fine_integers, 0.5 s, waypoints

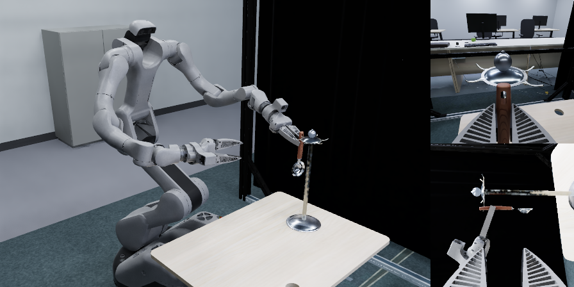R 458 -138 348, 50 86 -11, -5 -10 -99, 53. L 642 63 360, 84 -41 -35, -44 -90 1, 20. Base. Camera 1265 -1551 970, -51 79 -34, 84 54 0
45801,-13762,34809,-16403,4394,-3955,5335,64241,6300,35958,23215,-5295,16171,2041,0,0,0

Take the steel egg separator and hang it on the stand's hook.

45803,-13777,34801,-16430,4391,-3946,5522,64512,6181,35221,23207,-5294,16186,0,-2,1,-1
